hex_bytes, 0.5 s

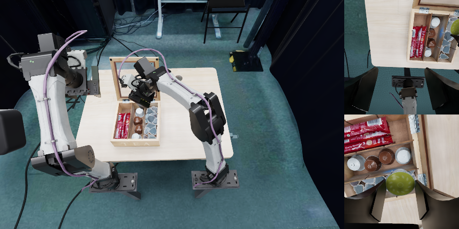R -141 721 483, -56 82 12, 21 -1 98, 53. L -323 550 402, -3 88 47, 100 0 7, 87. Camera 866, 0 87 50, 100 0 0

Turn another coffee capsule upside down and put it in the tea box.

9067DF8E38B073F6EC794800800800800800800000
